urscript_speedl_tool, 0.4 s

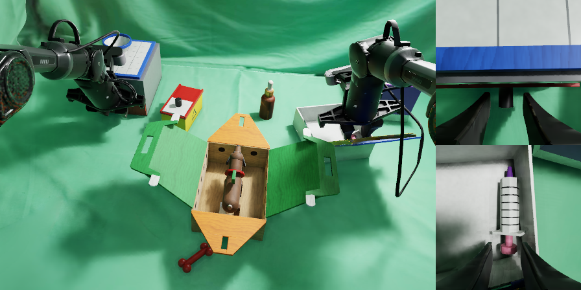R 308 527 598, 19 96 19, 98 -21 6, 29. L -210 545 676, 6 87 48, 99 0 -11, 35. Camera 575, 2 69 72, 100 -4 0

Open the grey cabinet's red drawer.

speedl(in_tool([0.000, 0.000, 0.000, 0.00, 0.00, 0.00]), a=5) # right
rq_move(182) # right
speedl(in_tool([0.000, 0.000, 0.001, 0.00, 0.00, 0.00]), a=5) # left
rq_move(164) # left
